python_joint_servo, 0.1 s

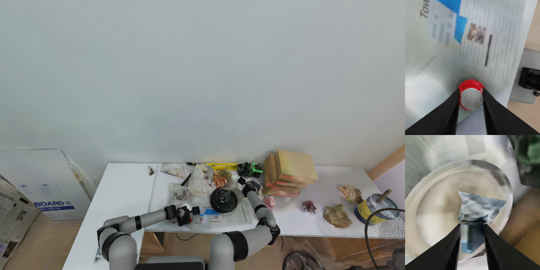R joints -38 52 -48 -72 7 43 -22, 501 -472 57, 34 -33 -88, 62 -63 47, 30. L joints -33 34 -71 -113 17 57 -19, 328 -24 32, 7 -36 -93, -98 -19 0, 29. Camera -54 -70 1204, 69 -4 -72, -3 -100 3
right.servo_j([-0.656, 0.902, -0.839, -1.252, 0.123, 0.758, -0.392])
right.gripper.move(0.030)
left.servo_j([-0.578, 0.589, -1.236, -1.965, 0.296, 1.003, -0.324])
left.gripper.move(0.029)

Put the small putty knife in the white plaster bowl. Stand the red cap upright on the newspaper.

right.servo_j([-0.648, 0.878, -0.828, -1.213, 0.103, 0.741, -0.410])
right.gripper.move(0.000)
left.servo_j([-0.571, 0.584, -1.239, -1.949, 0.288, 0.993, -0.323])
left.gripper.move(0.000)
